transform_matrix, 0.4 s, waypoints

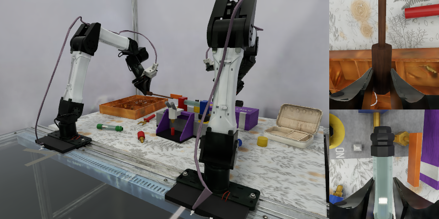R 379 -198 155, 28 58 -76, 96 -12 26, 21. L 433 245 138, 25 -45 -86, -93 12 -33, 20. Camera -482 -471 350, 81 53 -26, 55 -84 -1
right matrix: -0.060 0.959 0.276 0.379 0.804 -0.118 0.583 -0.198 0.592 0.257 -0.764 0.155; gripper: 0.021
left matrix: -0.256 -0.934 0.249 0.433 -0.886 0.124 -0.448 0.245 0.387 -0.335 -0.859 0.138; gripper: 0.020

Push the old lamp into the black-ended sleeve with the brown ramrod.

right matrix: -0.052 0.977 0.209 0.360 0.794 -0.086 0.602 -0.126 0.606 0.197 -0.771 0.279; gripper: 0.000
left matrix: -0.444 -0.691 0.570 0.453 -0.843 0.107 -0.527 0.301 0.303 -0.714 -0.631 0.169; gripper: 0.000
